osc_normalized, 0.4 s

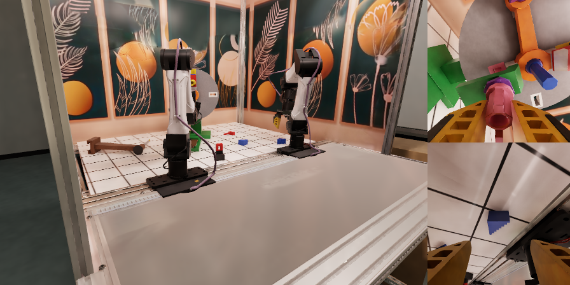R 127 -367 83, -11 24 -96, -90 -43 0, 63. L 352 52 184, 83 -55 1, -17 -24 96, 22. Camera -667 608 328, 80 -54 -26, -55 -83 0

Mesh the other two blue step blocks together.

[-0.005, 0.022, -0.067, 0.000, 0.000, 0.001, -0.34, 0.000, 0.000, 0.000, 0.000, 0.000, 0.000, 0.75]
